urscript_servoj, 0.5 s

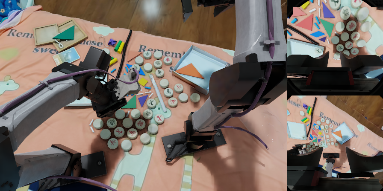R joints -11 86 111 -88 -4 -9, 276 -253 319, 45 -1 -89, -2 -100 1, 87. L joints -36 73 42 -45 18 44, 163 51 73, 1 -40 -92, -99 -12 4, 40. Camera -123 4 716, 43 -11 -90, -24 -97 0
servoj([-0.1993, 1.5084, 1.9410, -1.5351, -0.0748, -0.1658]) # right
rq_move(0) # right
servoj([-0.6309, 1.2751, 0.7403, -0.7779, 0.3177, 0.7765]) # left
rq_move(137) # left

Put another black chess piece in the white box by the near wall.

servoj([-0.7350, 1.1477, 0.6069, -0.6593, 0.1994, 0.5338]) # left
rq_move(138) # left
